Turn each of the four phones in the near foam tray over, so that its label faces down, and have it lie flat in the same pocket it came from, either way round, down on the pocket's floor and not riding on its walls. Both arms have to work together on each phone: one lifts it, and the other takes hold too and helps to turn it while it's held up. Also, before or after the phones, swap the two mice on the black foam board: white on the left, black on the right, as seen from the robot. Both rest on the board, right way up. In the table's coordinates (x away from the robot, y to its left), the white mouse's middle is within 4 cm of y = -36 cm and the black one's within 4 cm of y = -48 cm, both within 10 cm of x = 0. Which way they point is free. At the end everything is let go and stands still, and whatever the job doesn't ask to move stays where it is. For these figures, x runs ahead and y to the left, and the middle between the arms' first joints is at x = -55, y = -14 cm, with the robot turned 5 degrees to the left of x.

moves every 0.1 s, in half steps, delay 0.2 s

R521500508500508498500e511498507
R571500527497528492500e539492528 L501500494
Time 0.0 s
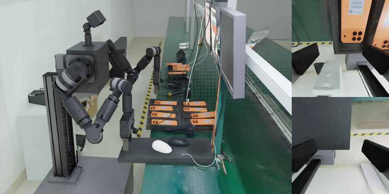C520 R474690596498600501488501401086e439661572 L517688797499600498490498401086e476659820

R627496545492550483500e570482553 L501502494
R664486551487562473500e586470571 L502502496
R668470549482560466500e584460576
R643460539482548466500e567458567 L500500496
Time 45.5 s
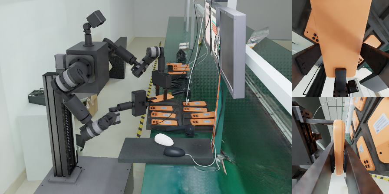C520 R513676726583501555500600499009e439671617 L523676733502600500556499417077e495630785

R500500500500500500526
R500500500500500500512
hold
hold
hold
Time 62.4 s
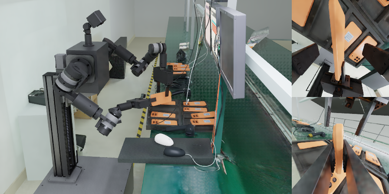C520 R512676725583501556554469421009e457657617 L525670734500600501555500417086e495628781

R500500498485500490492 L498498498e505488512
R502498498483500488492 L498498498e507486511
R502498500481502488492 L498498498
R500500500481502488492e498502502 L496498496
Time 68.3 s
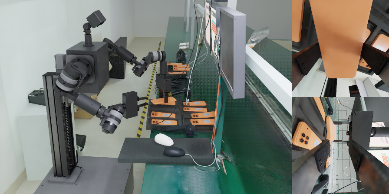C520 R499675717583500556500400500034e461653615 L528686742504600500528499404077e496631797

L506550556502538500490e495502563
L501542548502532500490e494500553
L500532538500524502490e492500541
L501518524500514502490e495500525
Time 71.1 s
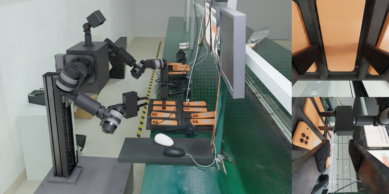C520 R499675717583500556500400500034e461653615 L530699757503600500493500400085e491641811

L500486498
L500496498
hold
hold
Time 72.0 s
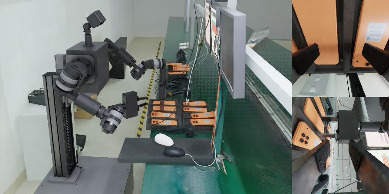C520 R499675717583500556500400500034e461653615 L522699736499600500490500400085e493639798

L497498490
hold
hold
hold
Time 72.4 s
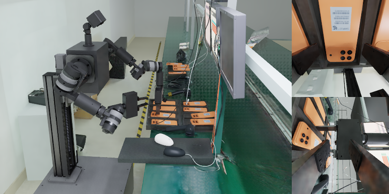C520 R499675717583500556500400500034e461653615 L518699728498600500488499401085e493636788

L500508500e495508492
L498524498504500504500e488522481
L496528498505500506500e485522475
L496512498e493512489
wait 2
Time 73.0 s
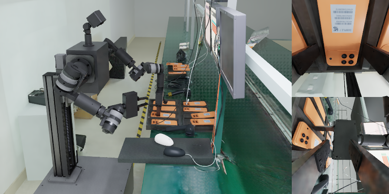C520 R499675717583500556500400500034e461653615 L519703729496600502489502401085e492639786

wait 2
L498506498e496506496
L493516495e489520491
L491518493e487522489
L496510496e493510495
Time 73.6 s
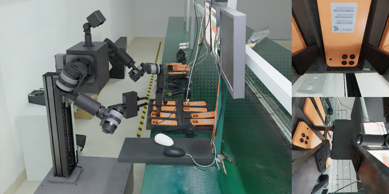C520 R499675717583500556500400500034e461653615 L518704728497600502489502401085e491640785

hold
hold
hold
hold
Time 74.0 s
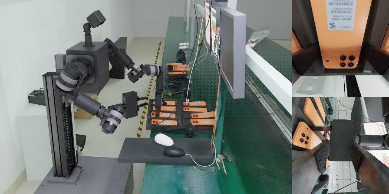C520 R499675717583500556500400500034e461653615 L518705728497600502489502401085e490642784

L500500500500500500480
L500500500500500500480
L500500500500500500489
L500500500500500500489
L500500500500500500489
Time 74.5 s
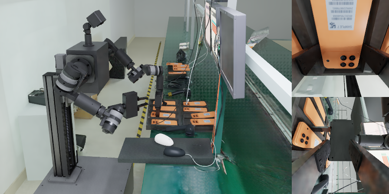C520 R499675717583500556500400500034e461653615 L518705728497600502489502401077e490642784

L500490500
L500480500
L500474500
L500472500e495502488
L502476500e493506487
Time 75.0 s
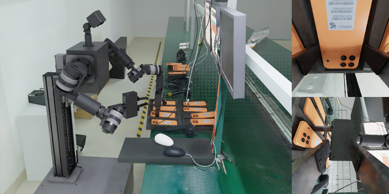C520 R499675717583500556500400500034e461653615 L517702728496600502488502401077e490642784

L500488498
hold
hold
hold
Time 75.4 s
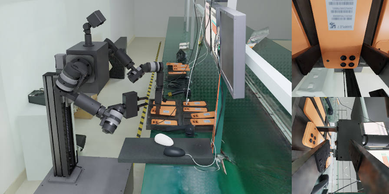C520 R499675717583500556500400500034e461653615 L518699728496600502489502401077e490641782

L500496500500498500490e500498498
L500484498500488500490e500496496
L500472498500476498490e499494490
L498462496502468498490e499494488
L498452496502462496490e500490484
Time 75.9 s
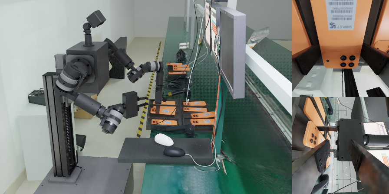C520 R499675717583500556500400500034e461653615 L517696728496600502498502400077e490641781

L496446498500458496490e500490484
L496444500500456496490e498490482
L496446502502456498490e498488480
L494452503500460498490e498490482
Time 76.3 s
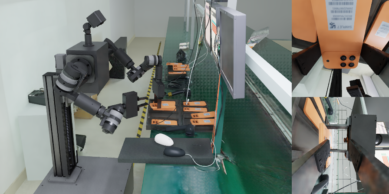C520 R499675717583500556500400500034e461653615 L516685727498600502530502404077e490640778

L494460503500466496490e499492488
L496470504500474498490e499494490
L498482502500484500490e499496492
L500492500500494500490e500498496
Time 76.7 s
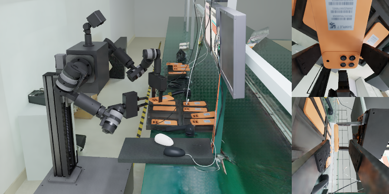C520 R499675717583500556500400500034e461653615 L515677728500600502553502415077e489638775

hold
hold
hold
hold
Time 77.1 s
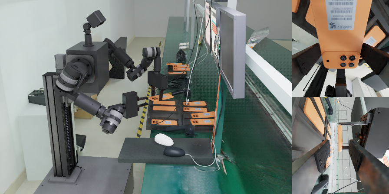C520 R499675717583500556500400500034e461652617 L515676728500600502556502417077e489637774

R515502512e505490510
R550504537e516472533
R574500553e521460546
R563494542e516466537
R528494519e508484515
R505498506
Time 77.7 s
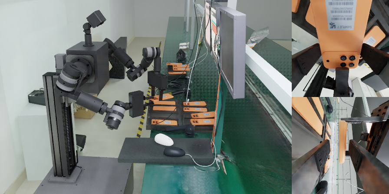C520 R512676725583499555499400500034e463648622 L515676728500600502556502417077e489637774

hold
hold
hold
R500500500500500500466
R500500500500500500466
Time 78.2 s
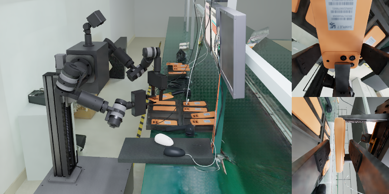C520 R512675725583499556499400500034e464647623 L515676728500600502556502417077e489637774

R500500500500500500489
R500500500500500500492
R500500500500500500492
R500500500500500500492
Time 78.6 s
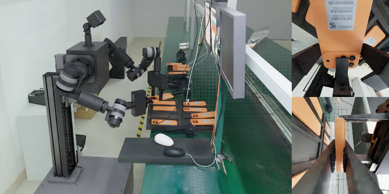C520 R512676725583500556500400500009e464647623 L515676728500600502556502417077e489637774

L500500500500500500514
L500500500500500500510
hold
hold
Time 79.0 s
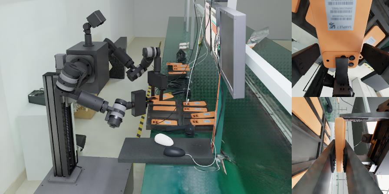C520 R512676726583500556500400501009e464647623 L515676728500600502556502417086e489637774

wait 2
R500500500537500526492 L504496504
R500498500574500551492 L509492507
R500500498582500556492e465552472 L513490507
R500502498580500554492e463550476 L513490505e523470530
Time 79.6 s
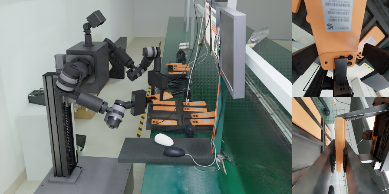C520 R512675726582500557519406472009e462650622 L516675729500600502556502417086e490636775

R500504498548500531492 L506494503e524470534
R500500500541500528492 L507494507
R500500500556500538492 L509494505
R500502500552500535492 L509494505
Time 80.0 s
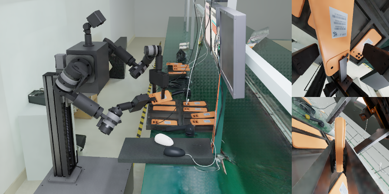C520 R512675726583500556544438435009e457657618 L518673729500600502555502417086e493631779

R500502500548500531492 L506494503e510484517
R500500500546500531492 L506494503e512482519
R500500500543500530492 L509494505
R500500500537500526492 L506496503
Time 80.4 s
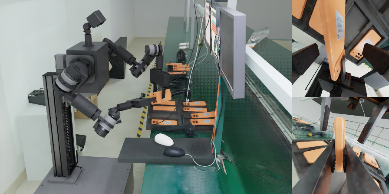C520 R512675726582500557555480419009e453661617 L519672730500600502555501417086e494629780

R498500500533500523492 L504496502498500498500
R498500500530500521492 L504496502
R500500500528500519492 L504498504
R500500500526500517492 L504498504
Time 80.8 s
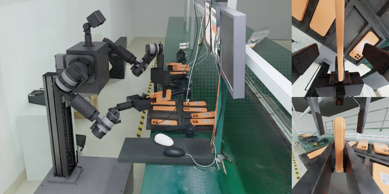C520 R512675726583500556556513418009e451663616 L520671731501600501556500417086e495628781

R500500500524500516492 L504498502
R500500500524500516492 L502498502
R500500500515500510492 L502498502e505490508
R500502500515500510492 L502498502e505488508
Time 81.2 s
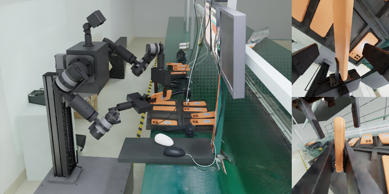C520 R512675726583500556553535423009e449665616 L521670731501600501556500417086e495627782

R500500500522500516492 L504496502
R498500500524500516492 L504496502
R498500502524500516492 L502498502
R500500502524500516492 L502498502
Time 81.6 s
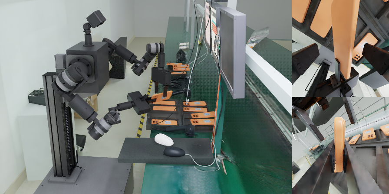C520 R512675726583500556548551429009e448666616 L522670732501600501556500417086e496626783

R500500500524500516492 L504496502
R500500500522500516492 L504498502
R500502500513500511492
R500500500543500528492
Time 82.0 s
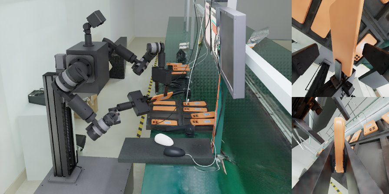C520 R513675725583500556541568439009e446667615 L522669732501600501556500417086e496625783

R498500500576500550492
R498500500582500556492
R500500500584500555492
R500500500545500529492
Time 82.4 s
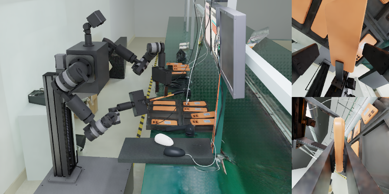C520 R513676725583500555514597480009e443669615 L523669732501600501556500417086e496625783

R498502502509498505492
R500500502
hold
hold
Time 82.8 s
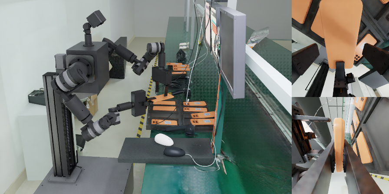C520 R512676726583500556500600500009e440671615 L523669732501600501556500417086e496625783

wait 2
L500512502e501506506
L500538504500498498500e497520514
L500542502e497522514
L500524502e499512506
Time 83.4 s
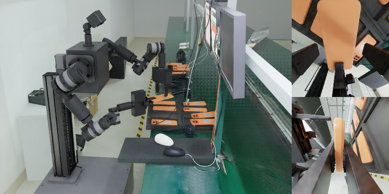C520 R512676726583500556500600500009e440671615 L523672732502600501556500417086e496626784

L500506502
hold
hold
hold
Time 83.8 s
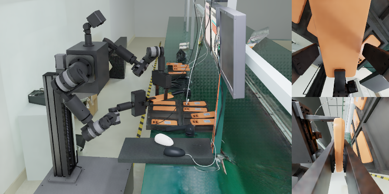C520 R512676726583500556500600500009e440671615 L523675733502600501556500417086e496629786

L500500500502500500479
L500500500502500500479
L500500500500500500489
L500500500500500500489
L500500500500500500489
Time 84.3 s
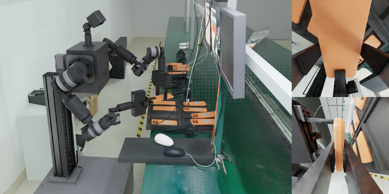C520 R512676726583500556500600500009e440671615 L523676733502600501556500417077e496629786

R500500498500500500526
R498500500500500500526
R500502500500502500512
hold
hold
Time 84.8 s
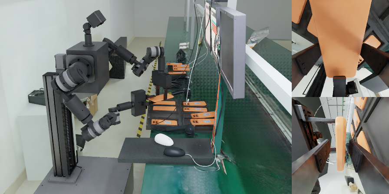C520 R512676725583499556501600500034e440671615 L523676733502600501556500417077e496629786

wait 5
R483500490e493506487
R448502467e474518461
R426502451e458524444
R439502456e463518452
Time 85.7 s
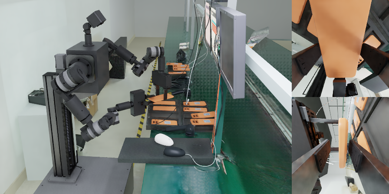C520 R507675723583499556501600501034e438672613 L523676733502600501556500417077e496629786

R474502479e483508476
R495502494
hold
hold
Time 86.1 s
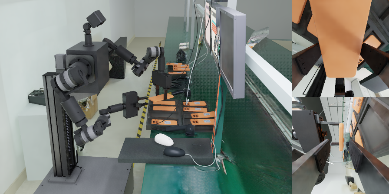C520 R500675717583499556501600501034e433675607 L523676733502600501556500417077e496629786

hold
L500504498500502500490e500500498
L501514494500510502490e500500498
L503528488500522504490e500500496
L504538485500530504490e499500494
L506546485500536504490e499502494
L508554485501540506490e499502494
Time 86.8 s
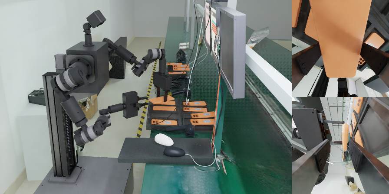C520 R500675717583499556501600501034e433675607 L524681731500600502544501410077e496629785

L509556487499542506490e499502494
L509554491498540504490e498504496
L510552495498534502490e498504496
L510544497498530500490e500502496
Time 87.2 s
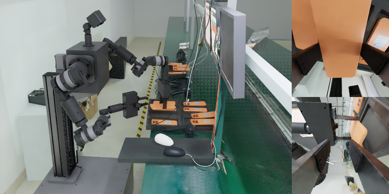C520 R500675717583499556501600501034e433675607 L526692729497600502514502401077e495629784

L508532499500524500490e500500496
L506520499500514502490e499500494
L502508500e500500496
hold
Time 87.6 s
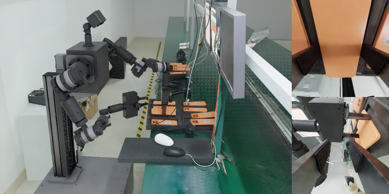C520 R500675717583499556501600501034e433675607 L528700729495600502496502400077e495629783

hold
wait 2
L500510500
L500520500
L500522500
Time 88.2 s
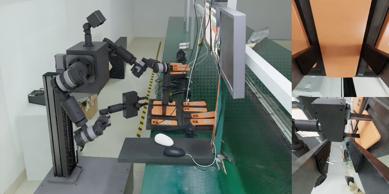C520 R500675717583499556501600501034e433675607 L528701728495600502495501400077e495630782

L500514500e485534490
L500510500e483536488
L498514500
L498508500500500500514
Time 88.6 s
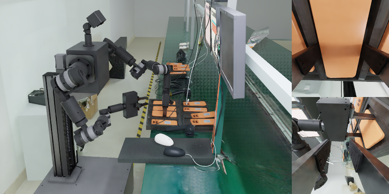C520 R500675717583499556501600501034e433675607 L528704728495600502496501400077e493633781

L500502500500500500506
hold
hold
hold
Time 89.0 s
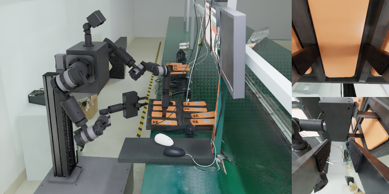C520 R500675717583499556501600501034e433675607 L528705728495600501495501400083e492635781

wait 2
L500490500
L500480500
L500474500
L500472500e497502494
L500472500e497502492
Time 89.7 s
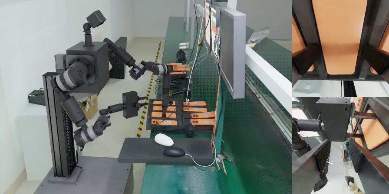C520 R500675717583499556501600501034e433675607 L528702728495600502494501400083e493635781

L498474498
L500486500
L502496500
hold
